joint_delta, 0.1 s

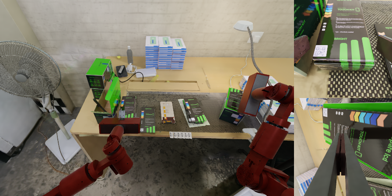R joints 135 -97 -69 -100 -22 94 83, 601 -457 142, 65 -28 -71, -64 29 -71, 0. L joints -97 -104 154 -95 49 82 -59, 557 115 53, 83 0 -56, 0 -100 0, 94. Torso joints 589. Base. Head 0 45. Camera 111 1 629, 71 0 -71, 0 -100 -1

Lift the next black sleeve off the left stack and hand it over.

R499508497504507498509500 L500500500500500500500501
